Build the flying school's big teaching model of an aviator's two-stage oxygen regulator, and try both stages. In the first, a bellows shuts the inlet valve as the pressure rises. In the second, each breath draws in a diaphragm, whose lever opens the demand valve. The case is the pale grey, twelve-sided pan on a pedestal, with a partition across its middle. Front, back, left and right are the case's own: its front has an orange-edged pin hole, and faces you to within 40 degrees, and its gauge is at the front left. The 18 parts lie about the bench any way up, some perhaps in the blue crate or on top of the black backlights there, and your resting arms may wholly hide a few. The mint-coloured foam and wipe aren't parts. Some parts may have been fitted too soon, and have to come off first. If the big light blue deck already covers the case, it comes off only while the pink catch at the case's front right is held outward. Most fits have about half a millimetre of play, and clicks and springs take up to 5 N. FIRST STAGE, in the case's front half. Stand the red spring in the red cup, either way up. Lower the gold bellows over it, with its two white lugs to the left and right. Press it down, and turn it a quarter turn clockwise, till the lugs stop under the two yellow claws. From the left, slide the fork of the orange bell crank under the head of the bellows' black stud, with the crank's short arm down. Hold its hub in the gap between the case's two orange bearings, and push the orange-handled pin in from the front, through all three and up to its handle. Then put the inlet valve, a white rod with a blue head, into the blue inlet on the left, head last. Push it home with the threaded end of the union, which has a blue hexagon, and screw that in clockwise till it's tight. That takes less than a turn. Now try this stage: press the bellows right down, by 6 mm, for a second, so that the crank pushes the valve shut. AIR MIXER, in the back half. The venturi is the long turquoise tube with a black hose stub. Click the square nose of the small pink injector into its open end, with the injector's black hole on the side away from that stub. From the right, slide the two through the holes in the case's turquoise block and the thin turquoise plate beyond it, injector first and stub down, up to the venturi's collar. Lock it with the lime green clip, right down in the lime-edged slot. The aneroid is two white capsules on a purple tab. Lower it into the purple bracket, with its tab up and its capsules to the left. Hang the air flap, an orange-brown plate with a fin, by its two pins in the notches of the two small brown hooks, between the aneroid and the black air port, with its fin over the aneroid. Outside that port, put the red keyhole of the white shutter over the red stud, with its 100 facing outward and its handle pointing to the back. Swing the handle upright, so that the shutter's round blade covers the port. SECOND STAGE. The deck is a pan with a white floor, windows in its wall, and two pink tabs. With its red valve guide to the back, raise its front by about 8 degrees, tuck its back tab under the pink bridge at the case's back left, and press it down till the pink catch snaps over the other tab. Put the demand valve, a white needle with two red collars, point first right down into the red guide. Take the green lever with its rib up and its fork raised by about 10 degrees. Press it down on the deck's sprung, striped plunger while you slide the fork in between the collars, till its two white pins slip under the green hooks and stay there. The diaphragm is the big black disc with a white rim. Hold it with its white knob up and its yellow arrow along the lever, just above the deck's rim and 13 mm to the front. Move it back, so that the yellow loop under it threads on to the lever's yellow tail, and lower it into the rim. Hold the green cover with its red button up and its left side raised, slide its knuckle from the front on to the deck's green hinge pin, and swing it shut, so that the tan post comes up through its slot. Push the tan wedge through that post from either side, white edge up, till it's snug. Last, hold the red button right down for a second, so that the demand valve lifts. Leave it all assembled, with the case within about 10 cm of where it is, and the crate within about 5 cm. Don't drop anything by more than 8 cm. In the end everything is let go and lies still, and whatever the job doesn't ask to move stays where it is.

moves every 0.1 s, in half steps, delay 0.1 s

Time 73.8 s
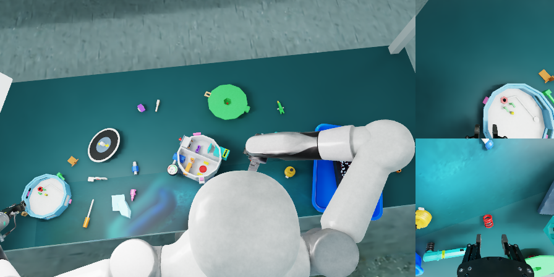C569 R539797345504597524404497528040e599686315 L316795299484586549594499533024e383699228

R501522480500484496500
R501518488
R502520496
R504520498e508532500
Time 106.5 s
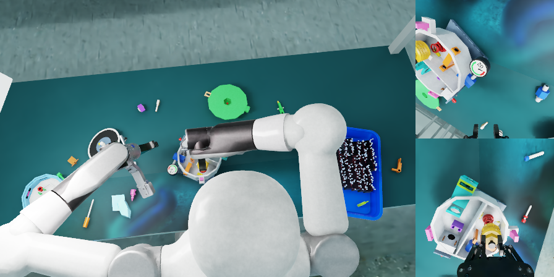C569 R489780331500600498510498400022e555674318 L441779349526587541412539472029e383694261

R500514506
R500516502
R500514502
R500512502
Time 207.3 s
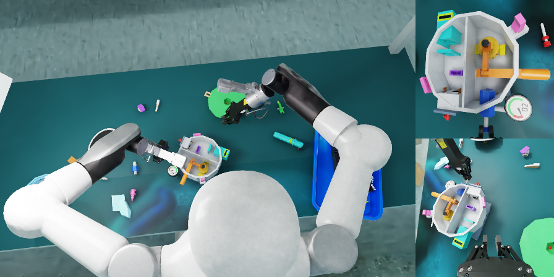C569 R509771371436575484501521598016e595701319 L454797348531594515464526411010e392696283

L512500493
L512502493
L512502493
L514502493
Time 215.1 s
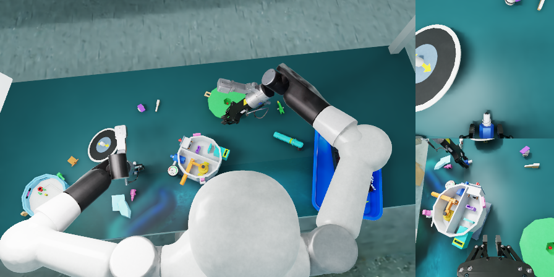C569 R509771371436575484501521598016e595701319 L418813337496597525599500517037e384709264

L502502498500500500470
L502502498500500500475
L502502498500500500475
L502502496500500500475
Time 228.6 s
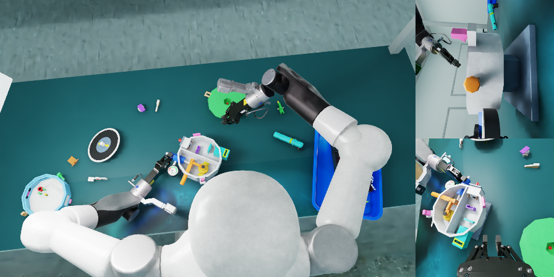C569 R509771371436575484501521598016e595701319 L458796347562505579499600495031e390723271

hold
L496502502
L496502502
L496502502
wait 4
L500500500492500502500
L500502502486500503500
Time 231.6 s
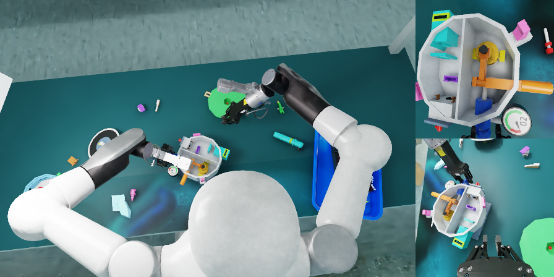C569 R509771371436575484501521598016e595701319 L456800345527595513467522408037e392702283

L506498506477504513500
L506498506484504509500
L504498502492502504463
L502500502500500502463
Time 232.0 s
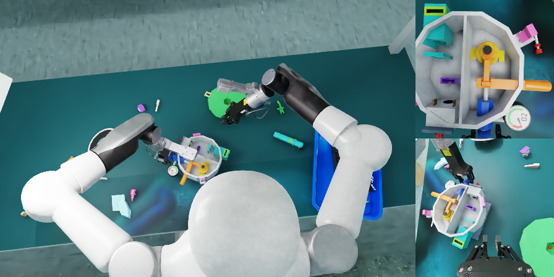C569 R509771371436575484501521598016e595701319 L457799345519598498464505407030e398701292

L502500500500500500477
L502500498500502500478
L502502498500502500478
L502502498500502500478
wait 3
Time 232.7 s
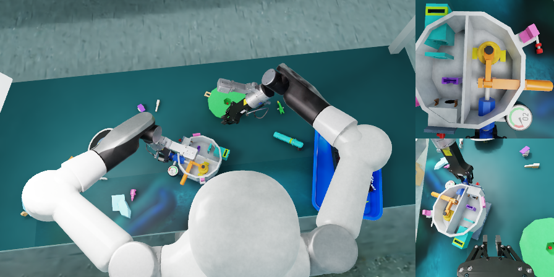C569 R509771371436575484501521598016e595701319 L457799346519598498464505407023e399701292

hold
L500500500500500502490
L500500500502500504490
L500498500504502506490
L500498500504502506490
L500498500502500508490
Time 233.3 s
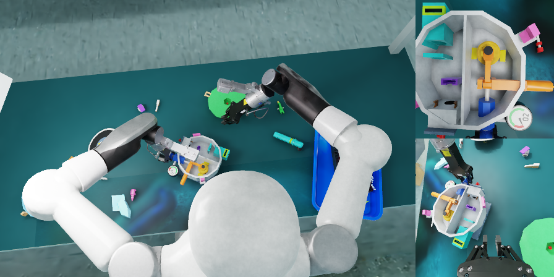C569 R509771371436575484501521598016e595701319 L457799346516599500463506407023e399700293

L500498500502500508490
L500498500504502506490
L498498500504502506490
L502498502516500499490
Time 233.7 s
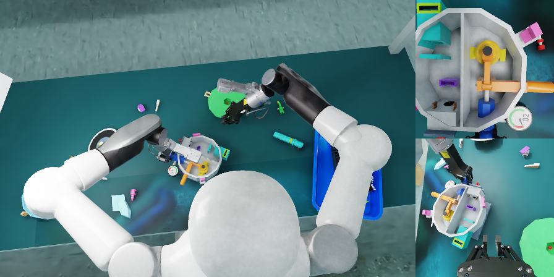C569 R509771371436575484501521598016e595701319 L457799346511599501461506408023e399699293

L504498502529500489490
L502498500533498486490
L502498500535498486490
L502498502535500486490
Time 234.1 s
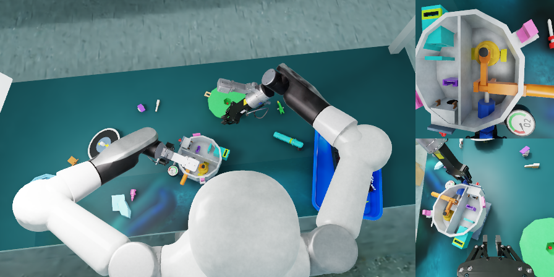C569 R509771371436575484501521598016e595701319 L457799346518596521462526411023e393700285

L502498500533500484490
L502498502535498484490
L502498502535498486490
L500500500500500500490
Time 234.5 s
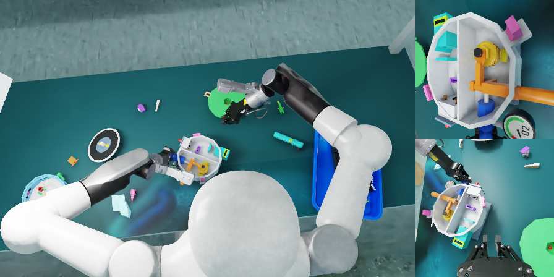C569 R509771371436575484501521598016e595701319 L457798347527587541466549419023e387703274

L500500500500500500490
L502498504508500498490
L500498502
L498496502
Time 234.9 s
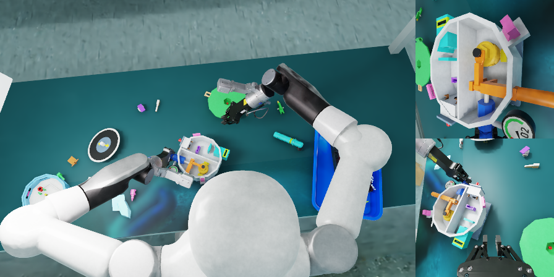C569 R509771371436575484501521598016e595701319 L458798347529584546467554422023e386704272

L498494500
L498494500
L498496502
L500496504
L500496504
L500496504502500500515
L500496502502500500515
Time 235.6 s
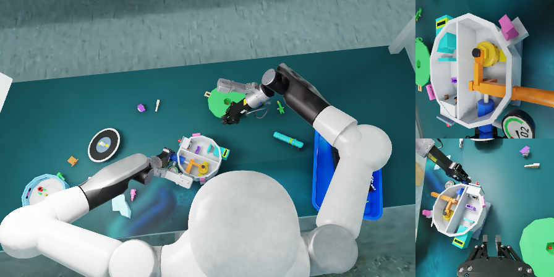C569 R509771371436575484501521598016e595701319 L457798346529584546467554422023e386704272

L500496502502500500512
L498498504
L498500504
hold
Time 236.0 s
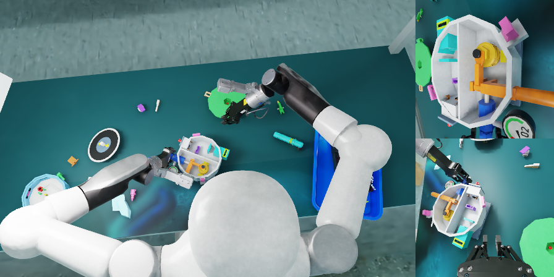C569 R509771371436575484501521598016e595701319 L458798346529583547467555423036e386704272

hold
L500500500492500498500
L498502500484502495500
L498500502478504495500
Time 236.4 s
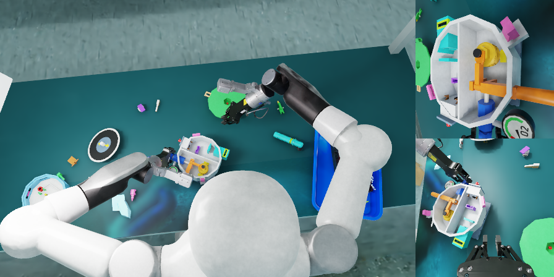C569 R509771371436575484501521598016e595701319 L457798346530585543468552421036e386704272

L498500502474504495500
L500500506472506493500
L498500506470506491500
L496500506470504493500
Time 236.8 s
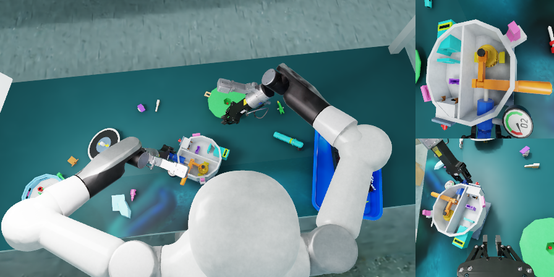C569 R509771371436575484501521598016e595701319 L457799345537590524467536413036e388703277

L496502504468504493500
L498502504468506493500
L498504504470506493500
L500504502470506493500
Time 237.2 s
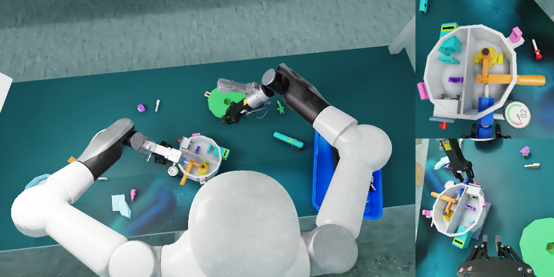C569 R509771371436575484501521598016e595701319 L457799346542591503465519408036e392703284

L498504500470506493500
L500504502476504495500
L500506502482502497500
L502504500490502498500
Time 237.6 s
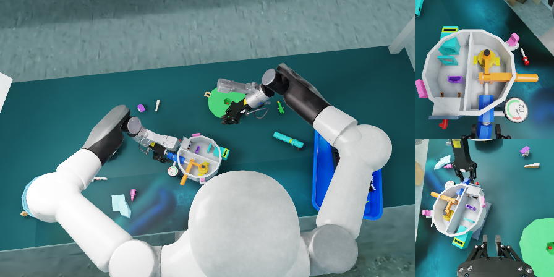C569 R509771371436575484501521598016e595701319 L456799346546587482462501407036e399705293

hold
hold
hold
hold
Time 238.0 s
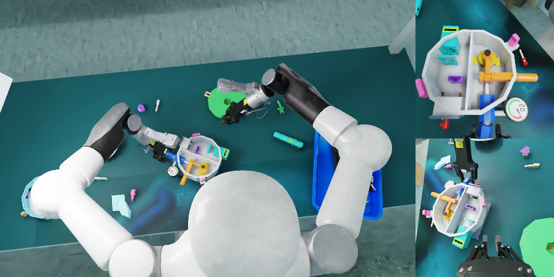C569 R509771371436575484501521598016e595701319 L456800346547586479462498408036e400706294

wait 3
L500498500508500498500
L500498502514502497500
L498498502522502493500
L500498504528502491500
L498496500530504491500
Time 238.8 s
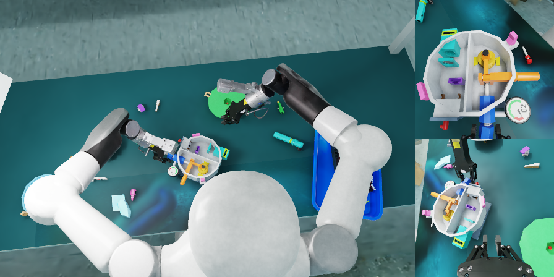C569 R509771371436575484501521598016e595701319 L457800346550586490461512409036e397706290

L500496500530504491500
L500496500528502491500
L498498498528502491500
L498500498522502493500
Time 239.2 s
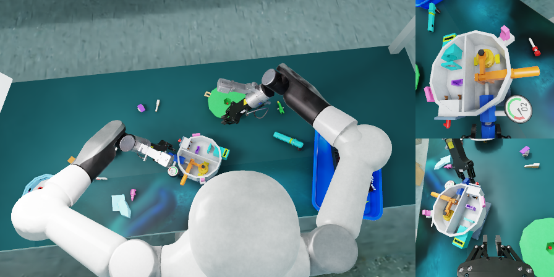C569 R509771371436575484501521598016e595701319 L457799348555583508460535415036e391705281

L498500496516502495500
L500500496508502498463
L500502496502500500463
L502502500500500500477
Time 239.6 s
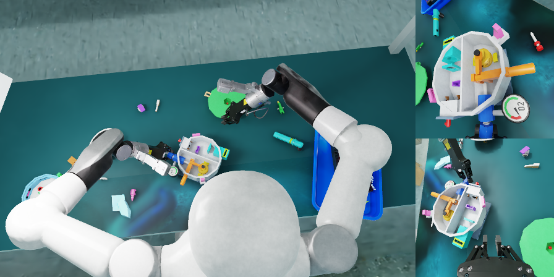C569 R509771371436575484501521598016e595701319 L457799347557581515460544420023e389706277

L502500500500500500478
L502500500500500500478
L500500500500500500478
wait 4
L498498500490496504490
L496498500480494509490
L498498500473494511490
L498498500471494511490
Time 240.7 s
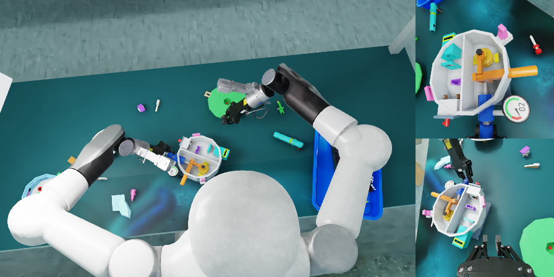C569 R509771371436575484501521598016e595701319 L456799347554584508461533414023e390705280

L498498500471496513490
L498498500471498515490
L498498502473500515490
L500498502475500513490
